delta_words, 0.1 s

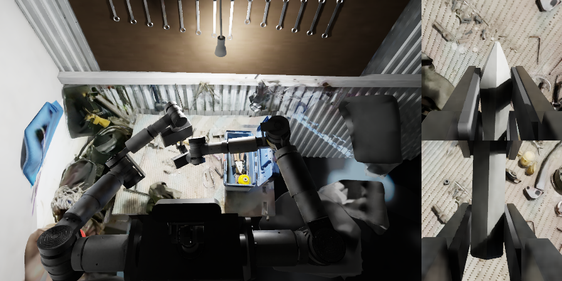R -133 1131 638, -30 79 53, 87 -1 50, 17. L -156 1116 680, 1 100 -2, 87 0 49, 17. Camera 1319, 0 84 54, 100 -1 0

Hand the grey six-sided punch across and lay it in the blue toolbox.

R right 0 close 17 L right 0 tipaway 0 close 17
